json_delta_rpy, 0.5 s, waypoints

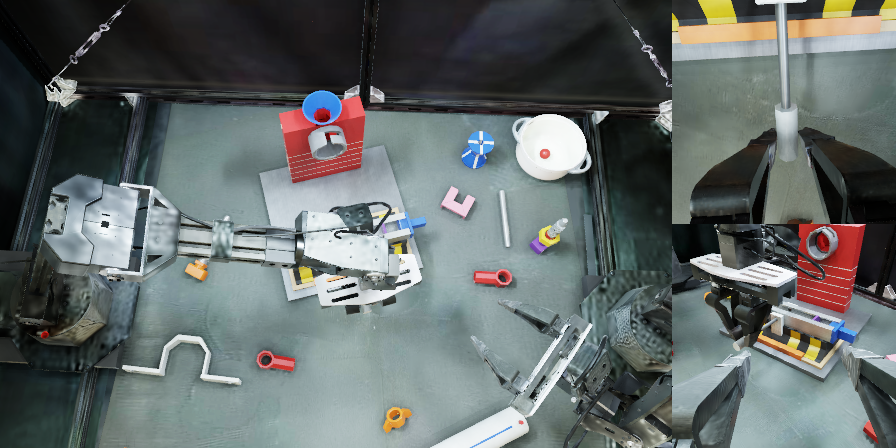R -22 -186 162, 60 80 -6, 80 -60 3, 60. L 24 -12 62, 2 1 -100, 29 -96 0, 14. Camera -180 24 943, 36 2 -93, 5 -100 0

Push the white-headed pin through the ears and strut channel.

{"right": {"position": {"x": 0.0, "y": 0.1, "z": 0.0}, "rotation": {"roll": 0.0, "pitch": 0.1, "yaw": 0.0}}, "left": {"position": {"x": 17.2, "y": 3.4, "z": 0.9}, "rotation": {"roll": 0.3, "pitch": -0.3, "yaw": 0.3}, "grip": 0.00}}
